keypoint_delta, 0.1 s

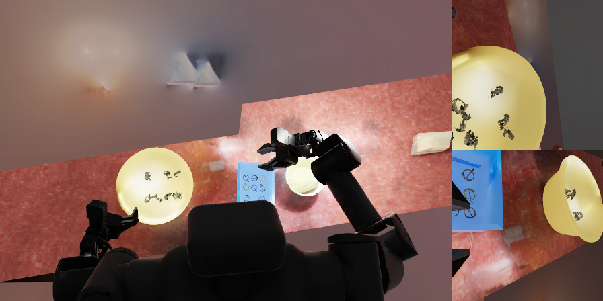R 113 1177 373, -72 70 -4, 2 7 100, 45. L -335 1164 226, 18 60 78, 98 -1 -21, 107. Camera 1280, 0 95 32, 100 1 0

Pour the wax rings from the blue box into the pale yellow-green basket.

R489531497501501504500501495
